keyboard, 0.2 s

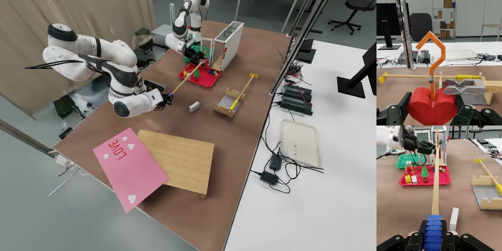R -124 616 662, 45 51 74, 86 -1 -52, 24. L 116 639 1052, 83 28 -49, -51 0 -86, 66. Camera 864, -2 81 59, 100 2 0

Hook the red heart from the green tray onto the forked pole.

R> x24 L> a3 f1 s8 x40
